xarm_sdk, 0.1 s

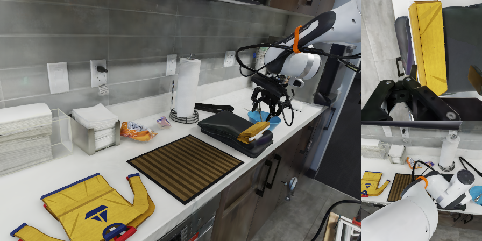R 461 -359 170, 21 -3 -98, 95 -21 21, 72. Camera 181 638 538, 52 -75 -41, -79 -60 11
arm.set_servo_cartesian([461.3, -358.7, 169.9, 167.8, -0.6, 77.8])
arm.set_gripper_position(694)

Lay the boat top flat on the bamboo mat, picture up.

arm.set_servo_cartesian([463.7, -290.8, 172.7, 170.2, 0.0, 78.3])
arm.set_gripper_position(602)
